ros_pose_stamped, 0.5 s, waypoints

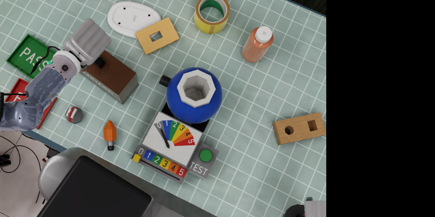R 343 -355 173, 0 0 -100, 92 40 0, 56, tips -14 56 149, -28 125 146, -27 76 81, -46 83 80, -63 89 75. L 456 283 169, 0 -1 -100, 99 -15 0, 52, tips 14 57 145, 28 125 143, 26 80 79, 43 81 74, 61 89 69. Camera 230 -36 1109, 19 10 -98, 47 -88 0
right_pose: {position: {x: 0.3431, y: -0.3550, z: 0.1733}, orientation: {x: 0.547, y: 0.837, z: 0.001, w: 0.002}}
right_gripper: {position: 0.0558}
right_thumb: {thumb_x: -0.0136, thumb_y: 0.0562, thumb_z: 0.1490}
right_index: {index_x: -0.0281, index_y: 0.1254, index_z: 0.1465}
right_middle: {middle_x: -0.0273, middle_y: 0.0764, middle_z: 0.0813}
right_ring: {ring_x: -0.0459, ring_y: 0.0826, ring_z: 0.0796}
right_little: {little_x: -0.0635, little_y: 0.0889, little_z: 0.0748}
left_pose: {position: {x: 0.4559, y: 0.2834, z: 0.1687}, orientation: {x: 0.759, y: 0.652, z: -0.004, w: 0.000}}
left_gripper: {position: 0.0517}
left_thumb: {thumb_x: 0.0136, thumb_y: 0.0574, thumb_z: 0.1455}
left_index: {index_x: 0.0282, index_y: 0.1249, index_z: 0.1433}
left_middle: {middle_x: 0.0259, middle_y: 0.0796, middle_z: 0.0790}
left_ring: {ring_x: 0.0432, ring_y: 0.0815, ring_z: 0.0742}
left_little: {little_x: 0.0611, little_y: 0.0890, little_z: 0.0691}

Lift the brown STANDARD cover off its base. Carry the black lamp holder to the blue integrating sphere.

right_pose: {position: {x: 0.3422, y: -0.3577, z: 0.1473}, orientation: {x: 0.548, y: 0.837, z: -0.001, w: 0.001}}
right_gripper: {position: 0.0531}
left_pose: {position: {x: 0.4559, y: 0.2834, z: 0.1467}, orientation: {x: 0.759, y: 0.651, z: -0.002, w: -0.001}}
left_gripper: {position: 0.0507}
